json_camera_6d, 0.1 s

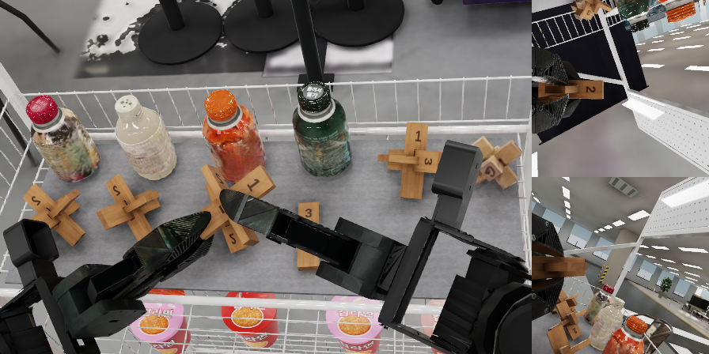R -29 24 695, -84 -35 42, 38 18 91, 24. L -63 47 705, 79 -58 -22, -38 -17 -91, 8. Camera 733, -19 -58 -79
{"right": {"position": [-0.029, 0.024, 0.695], "rotation": [0.392, -0.920, 0.021, 0.381, 0.184, 0.906], "gripper": 0.024}, "left": {"position": [-0.063, 0.047, 0.705], "rotation": [-0.484, -0.800, 0.355, -0.384, -0.171, -0.908], "gripper": 0.008}}

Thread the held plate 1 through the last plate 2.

{"right": {"position": [-0.034, 0.029, 0.694], "rotation": [0.392, -0.920, 0.019, 0.381, 0.180, 0.907], "gripper": 0.000}, "left": {"position": [-0.062, 0.048, 0.704], "rotation": [-0.482, -0.801, 0.356, -0.385, -0.172, -0.907], "gripper": 0.000}}
